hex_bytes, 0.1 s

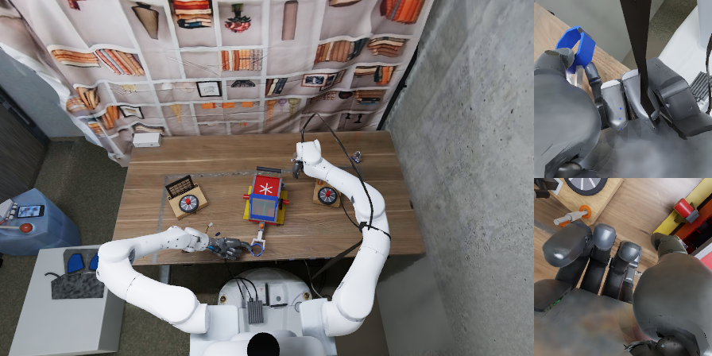R 144 1232 743, 6 92 -39, -31 -36 -88, 17, tips -45 -145 237, -43 -170 235, -11 -127 173, 11 -126 167, 23 -134 140. L -66 1340 431, 92 1 -40, 0 100 2, 16, tips -68 151 218, -68 177 220, -32 149 128, -13 151 125, 2 165 111. Camera 1419, 0 86 51, 100 0 0

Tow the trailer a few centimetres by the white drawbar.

800800800800800800CAA8008008008008008008008008008008008008008008007FA800801800800800FFF800800800800800800800800800800800800800800800
